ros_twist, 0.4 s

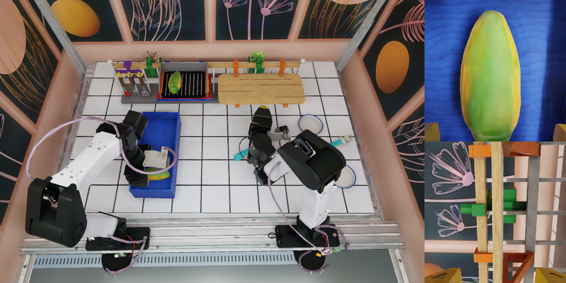R 391 -177 143, 98 -20 4, 4 -1 -100, 44. L 201 216 91, -2 -16 -99, -100 2 2, 64. Camera -164 1 945, 48 0 -88, -1 -100 0

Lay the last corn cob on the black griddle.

right_twist: {linear: {x: 0.000, y: 0.000, z: 0.000}, angular: {x: 0.00, y: 0.00, z: 0.00}}
right_gripper: {position: 0.044}
left_twist: {linear: {x: -0.005, y: -0.001, z: -0.035}, angular: {x: 0.00, y: 0.01, z: 0.01}}
left_gripper: {position: 0.065}
